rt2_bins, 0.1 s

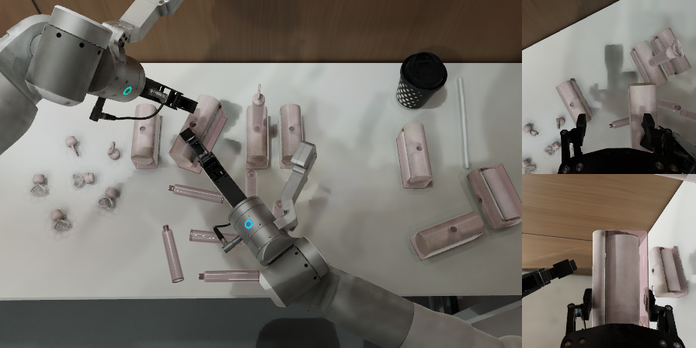R 514 97 174, 80 59 -12, 0 -19 -98, 62. L 568 138 243, 42 -21 -88, -44 -90 0, 68. Camera 146 3 872, 42 -1 -91, 1 -100 2

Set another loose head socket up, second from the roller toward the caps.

0 130 133 128 132 128 125 180 126 126 128 128 130 126 0
